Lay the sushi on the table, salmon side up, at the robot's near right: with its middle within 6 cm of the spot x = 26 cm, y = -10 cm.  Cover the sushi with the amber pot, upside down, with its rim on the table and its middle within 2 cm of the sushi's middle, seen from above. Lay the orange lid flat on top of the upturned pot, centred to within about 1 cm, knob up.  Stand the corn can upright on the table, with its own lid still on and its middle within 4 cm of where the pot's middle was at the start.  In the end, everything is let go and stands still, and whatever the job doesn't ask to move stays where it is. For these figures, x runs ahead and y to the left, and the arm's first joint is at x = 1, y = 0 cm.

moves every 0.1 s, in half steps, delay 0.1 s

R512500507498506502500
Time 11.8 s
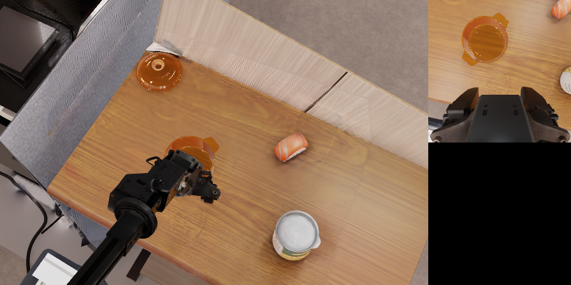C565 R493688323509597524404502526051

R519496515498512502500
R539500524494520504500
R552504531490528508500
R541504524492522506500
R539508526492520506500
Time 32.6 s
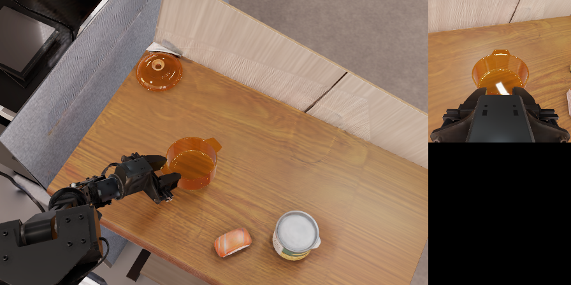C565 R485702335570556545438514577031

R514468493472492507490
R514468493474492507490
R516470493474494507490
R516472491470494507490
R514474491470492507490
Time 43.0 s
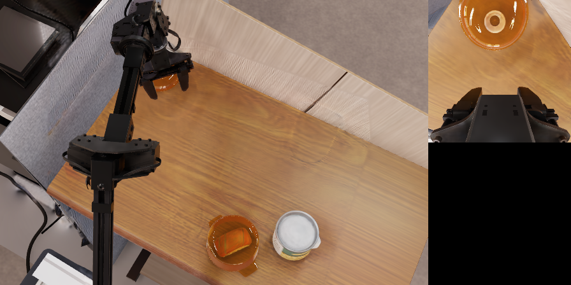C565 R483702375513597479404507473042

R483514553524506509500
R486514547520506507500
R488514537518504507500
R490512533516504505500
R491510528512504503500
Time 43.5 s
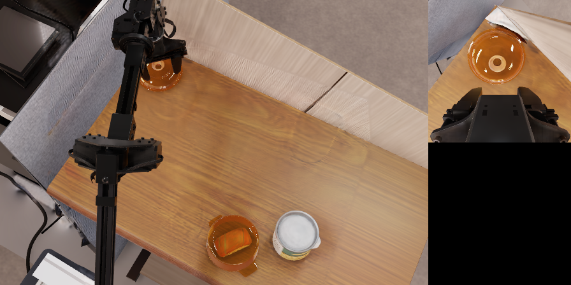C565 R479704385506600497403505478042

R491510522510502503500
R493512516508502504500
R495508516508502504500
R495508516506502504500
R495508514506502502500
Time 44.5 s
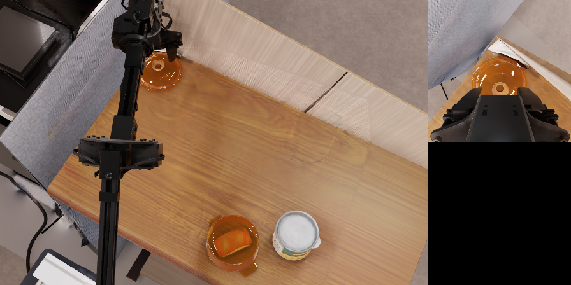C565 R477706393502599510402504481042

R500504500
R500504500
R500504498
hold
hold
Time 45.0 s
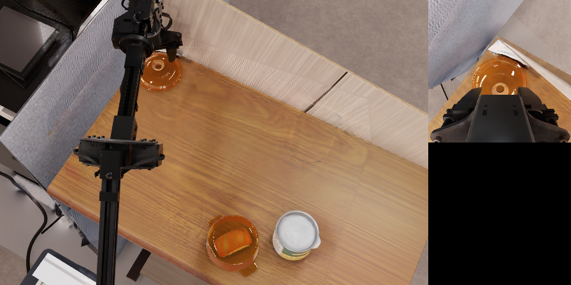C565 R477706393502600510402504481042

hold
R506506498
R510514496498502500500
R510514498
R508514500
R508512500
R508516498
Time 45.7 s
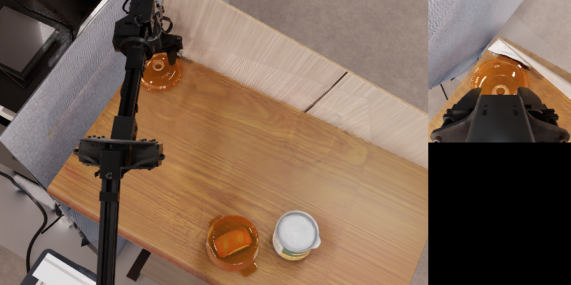C565 R477709393502600509402503481042

R506510498
R506510498
R508510500
R506504500
R506500502
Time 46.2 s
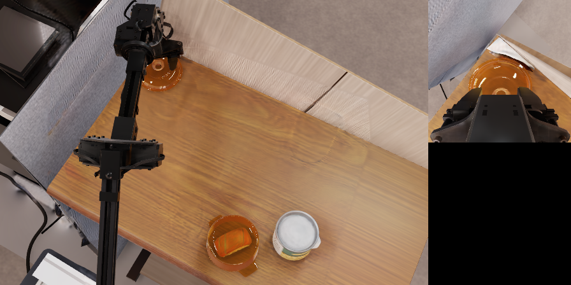C565 R477712392502600509402503481042

R506500502
R506500500
R506502500500502500460
R506502500500502500460
R504500500500500500473
R502502498498500500479
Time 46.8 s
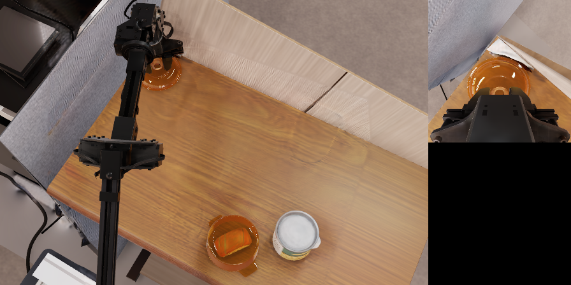C565 R477712392501600509402503482023

R502502500500500500479
R502504498498500500479
R502502498
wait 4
R502490500
R502480500
R504466492
R507454484498500500490
R514452461494500500490
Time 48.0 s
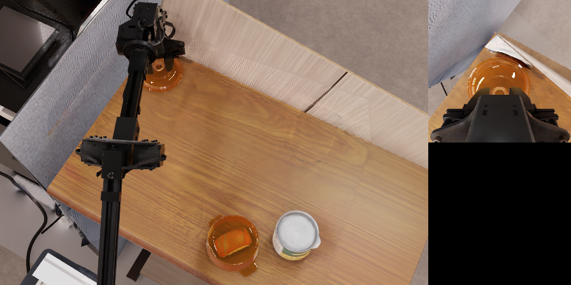C565 R478711391501600506402502482023

R521446447494502502490
R520448457498502500490
R522454459502504500490
R521462447502504500490
R525462439500504500490
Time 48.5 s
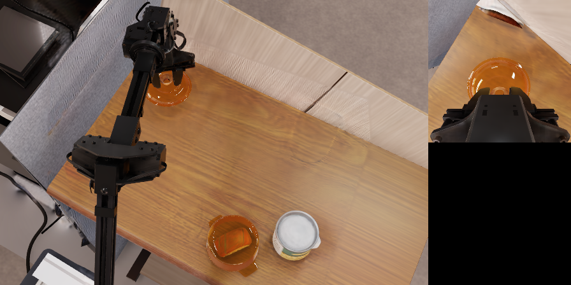C565 R483704378500600498401500485023

R518466465
R518470465506502500490
R519472447504504500490
R523466437504506500490
R518470465506504500490
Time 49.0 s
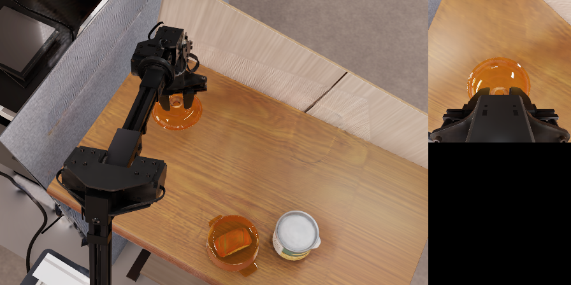C565 R488700365499600495401498489023

R518474463506504500490
R519478447508506500490
R525474437508508500490
R520474461508506498490
R516480461508508498490
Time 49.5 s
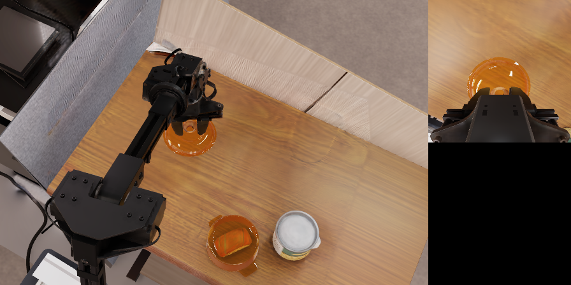C565 R494696351498600497400498495023

R519486447508510498490
R527482437508512498490
R520482461508508498490
R518486461508508496490
R521490447510512496490
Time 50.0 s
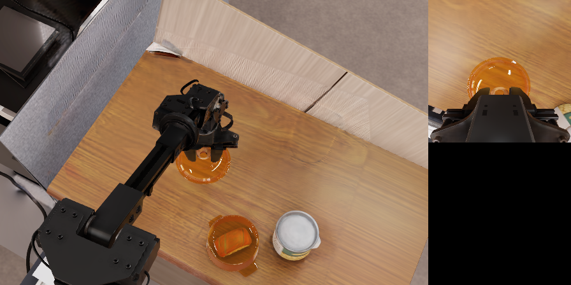C565 R499695339499600499400499504023

R527488435510516496490
R520488459508510496490
R518492461508510496490
R521496449508516496490
R527496435508520496490
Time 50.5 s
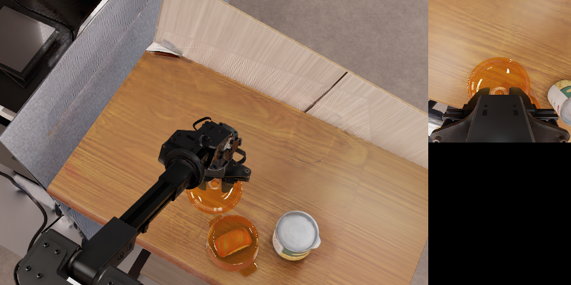C565 R504695326500600502401500515023

R520494461508512494490
R514498467506512494490
R514504465506512496490
R516504463506512496490
R515502471506510494490
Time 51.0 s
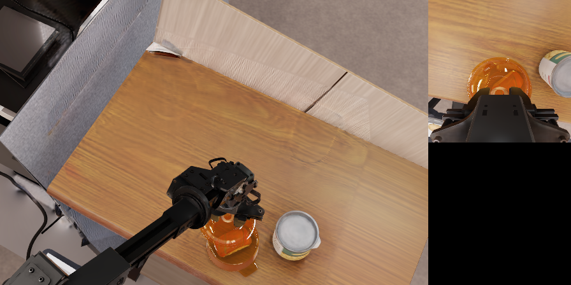C565 R508697314502600504404501528023

R507498484504506496490
R504502492
R504506494504502496490
R504508494
R504508494
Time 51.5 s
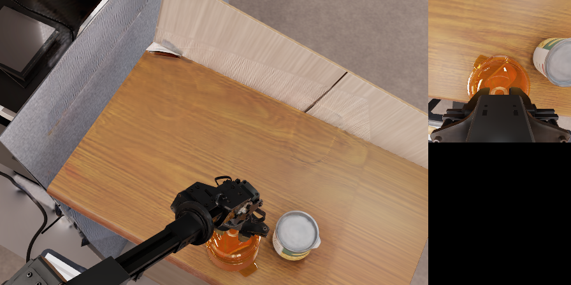C565 R510699310504600505405502532023

R502508496502502498490
R502508498
R500508500
R500504502
hold
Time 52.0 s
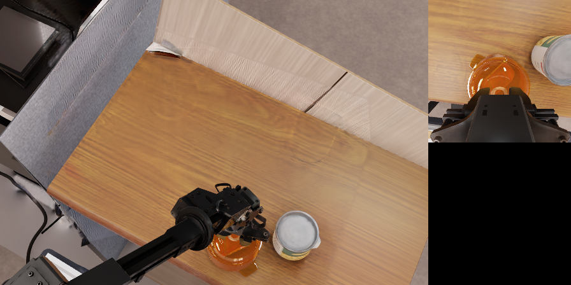C565 R510700309505600506406503533023

hold
hold
hold
hold
hold
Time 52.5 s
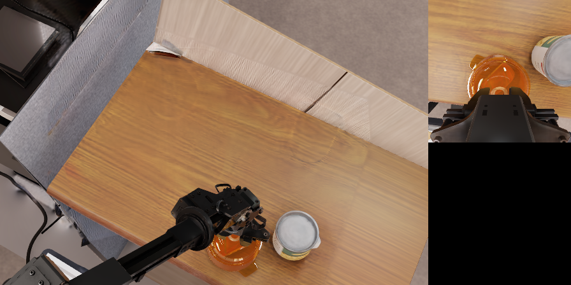C565 R510701309506600506406503533023

hold
R500500500500500500515
R500500500500500500515
R500500500500500500512
hold
hold
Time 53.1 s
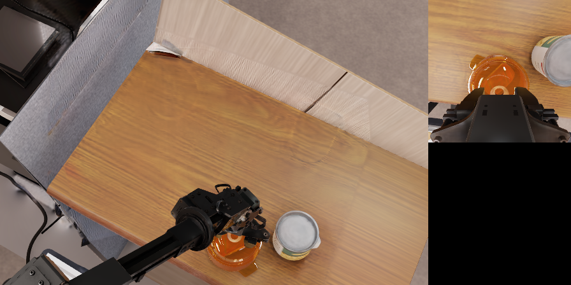C565 R510701309506600506406503533036

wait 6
R502490502
R504480502502500498500
R506472502500502498500
R506466502
R522470505496510500500
R532478508494518504500
R549494514492526506491
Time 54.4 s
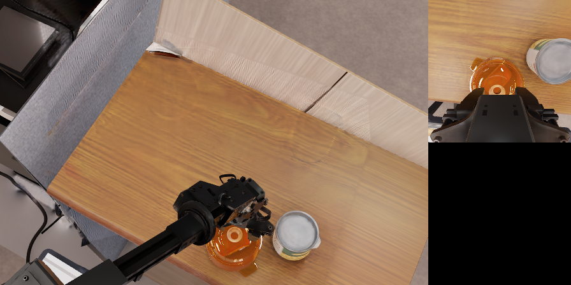C565 R513695311506600507407503538036

R553508511490528506491
R542512508490520506494
R534512504492516504500
R530512503492514504500
R526512499492512504500
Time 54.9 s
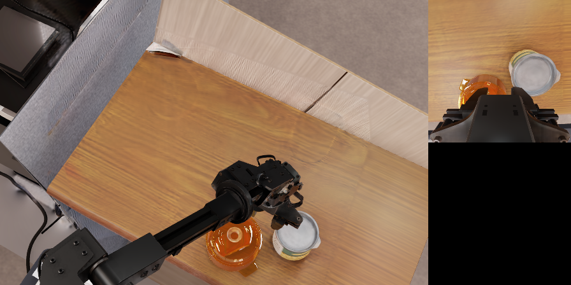C565 R523696315503600503416500555027

R520510499492510504500
R516508497494508502500
R514508497494506502500
R514508497494506502500
R514508497494506502500
